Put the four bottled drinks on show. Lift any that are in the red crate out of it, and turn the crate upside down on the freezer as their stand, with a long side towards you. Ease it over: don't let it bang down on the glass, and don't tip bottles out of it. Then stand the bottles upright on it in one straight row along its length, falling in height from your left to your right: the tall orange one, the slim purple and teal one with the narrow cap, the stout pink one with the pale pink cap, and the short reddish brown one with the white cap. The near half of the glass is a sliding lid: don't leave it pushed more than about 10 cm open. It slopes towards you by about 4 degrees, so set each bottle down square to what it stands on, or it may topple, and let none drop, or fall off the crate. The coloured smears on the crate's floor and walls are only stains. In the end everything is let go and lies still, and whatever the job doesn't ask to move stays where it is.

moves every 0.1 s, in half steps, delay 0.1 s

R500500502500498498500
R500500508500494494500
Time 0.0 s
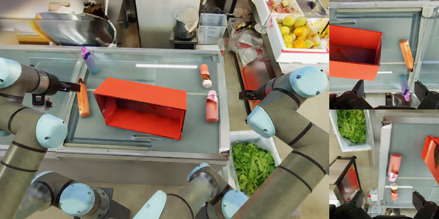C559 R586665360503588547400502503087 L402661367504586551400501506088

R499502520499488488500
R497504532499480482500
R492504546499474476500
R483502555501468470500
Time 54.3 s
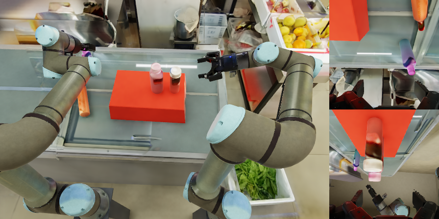C559 R533676410406533506496507400088 L390690457505575565400503505088

L412640620512498503500
L415634598510500502500
L422624577510500502500
L435606557508498502500
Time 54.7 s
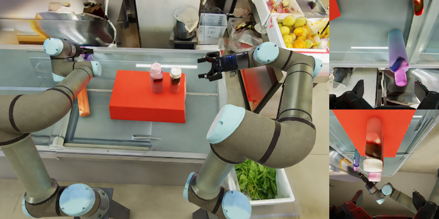C559 R533676410406533506496507400088 L374714477504571571400501504088

L450580538
L469550523
L488522509
L498506502
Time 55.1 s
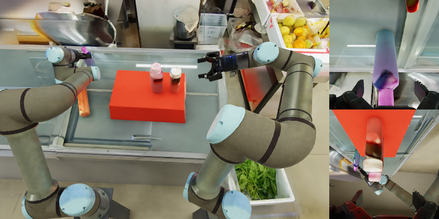C559 R533676410406533506496507400088 L368725482503569572400501503088

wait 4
L502508508
L503518514
L505526520
L507528520
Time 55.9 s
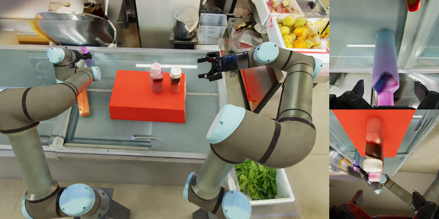C559 R533676410406533506496507400088 L368728484503569572400501503088

L507528522
L505520514
L503518516
L501518518
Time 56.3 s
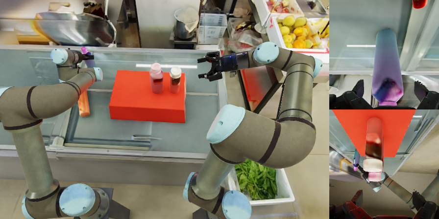C559 R533676410406533506496507400088 L369731487503569572400501503088

L501524526
L501524524
L503524524
L503522520
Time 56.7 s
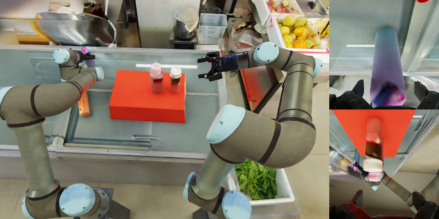C559 R533676410406533506496507400088 L369735491503569572400501503088

L501514514500500500460
L500506506500500500460
L500502502500500500460
L500502500500500500460
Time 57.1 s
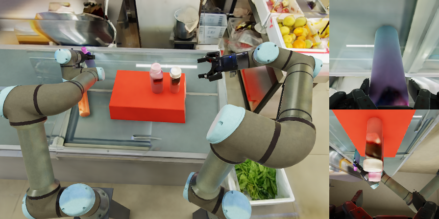C559 R533676410406533506496507400088 L369737493503569572400501503060

L500502500500500500460
L500502500500500500460
L500502500500500500460
hold
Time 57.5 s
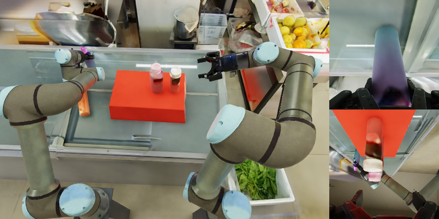C559 R533676410406533506496507400088 L369737493503569572400501503059

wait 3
L500470500
L500438500
L500392500
L500368502
L504362498502502500490
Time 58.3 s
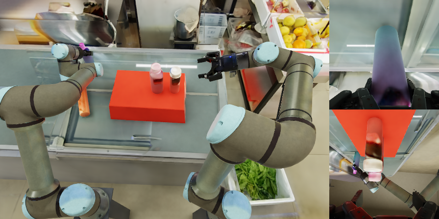C559 R533676410406533506496507400088 L369723493503570572400501503059

L508366496502504500490
L531376479502516502490
L552384464502528502490
L568392451500536502490
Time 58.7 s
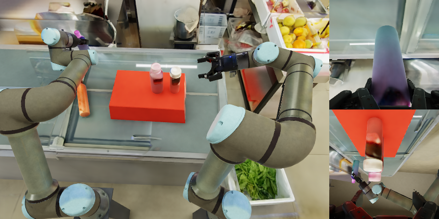C559 R533676410406533506496507400088 L374702489508570571401500512059

L570394451500536502490
L562404455500530504490
L556412463500526502490
L531446477500516502490
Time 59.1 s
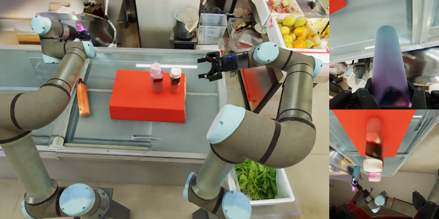C559 R533676410406533506496507400088 L385686481521571567405499531059

L514470491502508500490
L500490498
L500490498
L500490498
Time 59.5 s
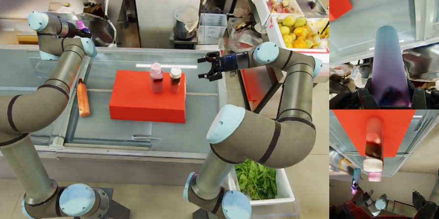C559 R533676410406533506496507400088 L387683480523571567406498535059

L500490498
L500492500
hold
hold
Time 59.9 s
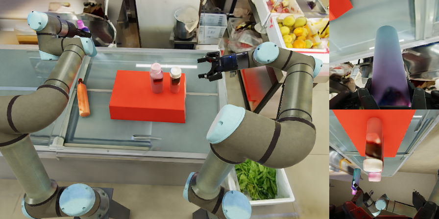C559 R533676410406533506496507400088 L387682480523570567406498535059

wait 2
L520502493500504500490
L577512472500518500490
L655528439500536502490
L719540400502552502490
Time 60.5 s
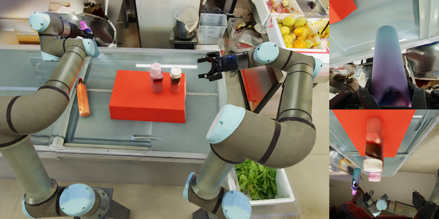C559 R533676410406533506496507400088 L399684476530570564410498544059

L751548361502560502490
L752552329504566500490
L731554312504566500490
L691550317504560500490
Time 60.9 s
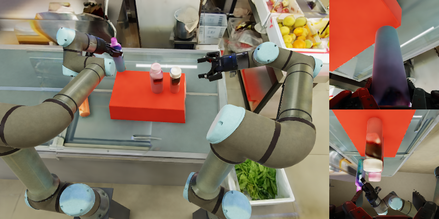C559 R533676410406533506496507400088 L444693447553569549434496575059

L643542342504546500490
L587526396502530498490
L536512452500514498490
L509504488
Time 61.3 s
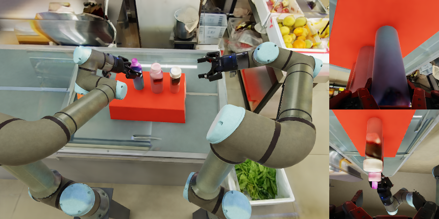C559 R533676410406533506496507400088 L463698426563568537453495588059

L500504498
L500504500
L500504500
L500504500
L500504500
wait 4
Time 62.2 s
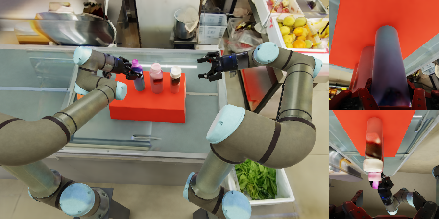C559 R533676410406533506496507400088 L463699426563568537453496588059

L500502500
L500504500
L500506500
L500504500
L500504500
L500504500
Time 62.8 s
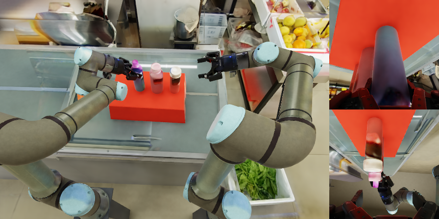C559 R533676410406533506496507400088 L463700426563569537453496588059

L502504502
L502504502
L502504502
hold
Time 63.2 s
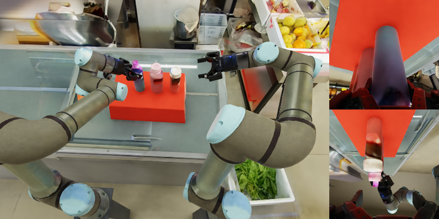C559 R533676410406533506496507400088 L463701426563569537453496588059

L500504500
hold
L500504500
hold
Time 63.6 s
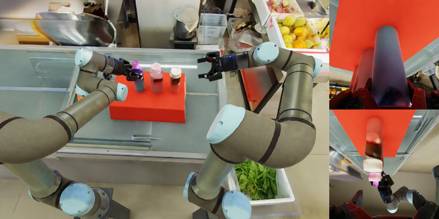C559 R533676410406533506496507400088 L463702426563569537453496588059

L500504502
L500504500
L500506500
L500500500
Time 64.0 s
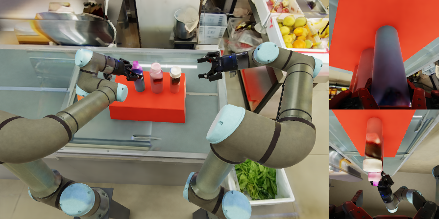C559 R533676410406533506496507400088 L463702426563568537453495588059

hold
L500498500
L500496500
L500494498
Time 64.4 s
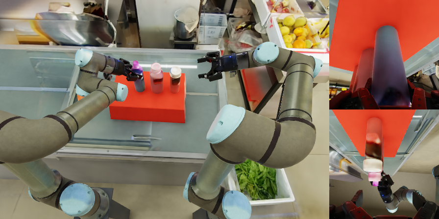C559 R533676410406533506496507400088 L463702426563568537453496588059

L500494500
L502496500
hold
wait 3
L500496500502500500529
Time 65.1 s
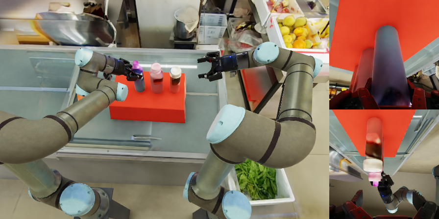C559 R533676410406533506496507400088 L463701426563569537453496588059

L500498500502500500529
L500498500500500500529
L500502498500500500522
L500502500500500500509
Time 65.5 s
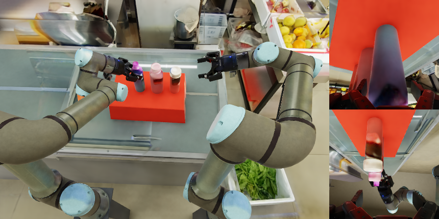C559 R533676410406533506496507400088 L463701426563568537453495588088

hold
hold
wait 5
L473464483
L445430467
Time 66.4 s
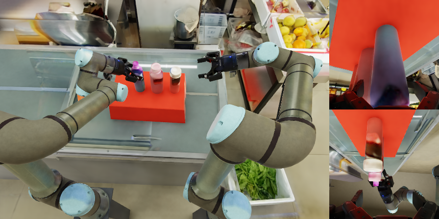C559 R533676410406533506496507400088 L462701425563568537453495588088

L426400457
L428400457
L455436472
L481472487
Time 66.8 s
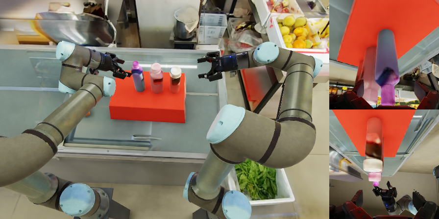C559 R533676410406533506496507400088 L450683418563568537453495588088

hold
hold
L492510508494496500500
L465536530482482503500
L421576558464462508500
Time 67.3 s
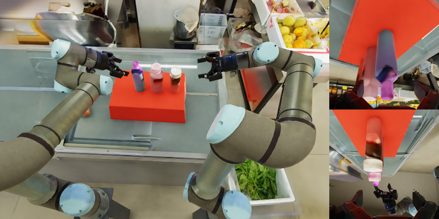C559 R533676410406533506496507400088 L448686420561570537450498587088

L376616578447442514500
L338646581435426517500
L309666571429416519500
L287676550429410523500
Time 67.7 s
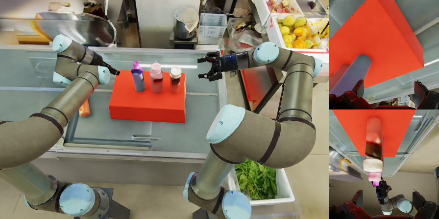C559 R533676410406533506496507400088 L421710433539588528418519554088

L277678526429408527500
L282666500433412529500
L297648479441420527500
L327622466453434526500
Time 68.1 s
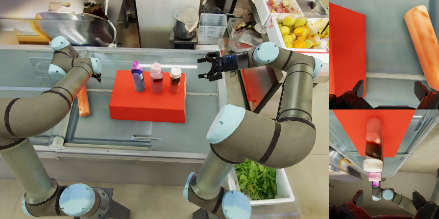C559 R533676410406533506496507400088 L382740435513599501401513493088

L366590464463450522500
L417554474477470515500
L462524488490486506500
L492506498
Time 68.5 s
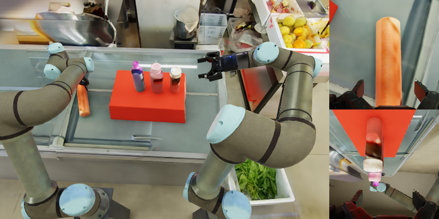C559 R533676410406533506496507400088 L364753430504599486405500469088

hold
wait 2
L502512496
L502522492
L504532490
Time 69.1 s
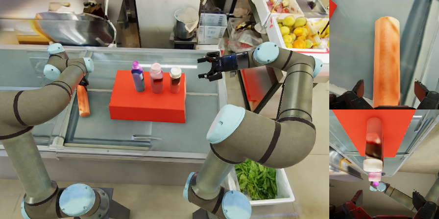C559 R533676410406533506496507400088 L364754429505599486405500468088

L506532490500502500500
L506534490
L504522492
L502522496
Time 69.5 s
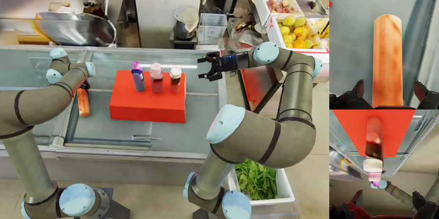C559 R533676410406533506496507400088 L365760428505599486405500469088

L502524496
L502534496
L502534494
L502532496
